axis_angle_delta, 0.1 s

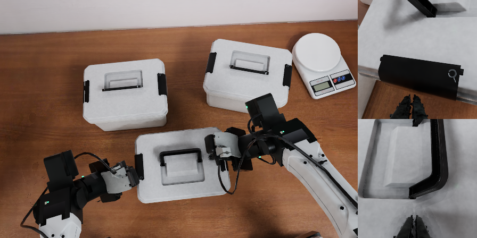R 242 -35 159, -7 75 -66, 100 9 0, 0. L 221 184 138, 44 -62 -65, -90 -31 -31, 0. Camera 82 26 913, 33 3 -94, -3 -100 -4

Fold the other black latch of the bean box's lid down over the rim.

right position: 0.1 -0.2 -0.6; rotation: -0.97 -0.01 -0.25 2.0
left position: -0.5 -0.9 -1.1; rotation: -0.30 0.95 0.05 3.2
